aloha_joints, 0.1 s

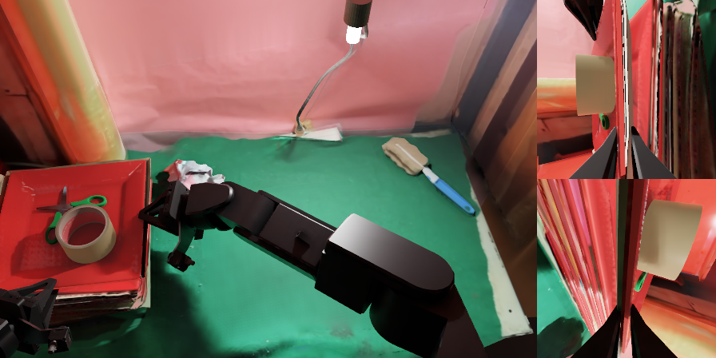R joints -71 2 82 -51 34 14 -28, 590 174 100, 23 88 -41, 3 42 91, 9. L joints 83 -74 -114 103 3 6 -2, 473 326 102, 80 -43 -41, -45 2 -89, 12. Camera 92 17 925, 55 -6 -83, -11 -99 0
[1.444, -1.285, -1.988, 1.800, 0.056, 0.101, -0.042, 0.12, -1.242, 0.031, 1.430, -0.888, 0.598, 0.238, -0.496, 0.09]

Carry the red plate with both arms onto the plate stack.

[1.439, -1.285, -1.981, 1.766, 0.046, 0.130, -0.017, 0.00, -1.251, -0.004, 1.426, -0.846, 0.607, 0.224, -0.497, 0.00]
